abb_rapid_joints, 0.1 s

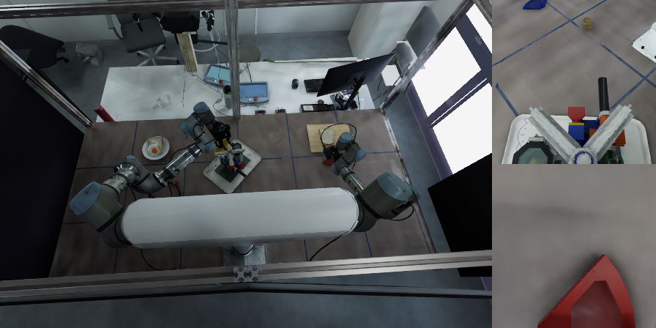R joints 66 -80 70 -64 131 -72, 536 -686 15, -9 -1 -100, 98 17 -9, 87. L joints -55 -144 -79 -89 -156 76, 561 62 305, -32 -40 -86, -77 64 -1, 44. Camera -192 -6 1651, 42 -3 -91, -7 -100 0
T_ROB_R: MoveAbsJ [65.5,-80.2,70.2,-64.3,131.5,-71.8], vmax, fine, tool0;
T_ROB_R: g_MoveTo 86.6;
T_ROB_L: MoveAbsJ [-55.1,-144.1,-78.8,-89.2,-156.2,75.7], vmax, fine, tool0;
T_ROB_L: g_MoveTo 44.3;

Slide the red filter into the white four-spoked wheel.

T_ROB_R: MoveAbsJ [65.2,-80.0,69.6,-63.6,131.4,-71.4], vmax, fine, tool0;
T_ROB_R: g_MoveTo 87.2;
T_ROB_L: g_MoveTo 43.6;
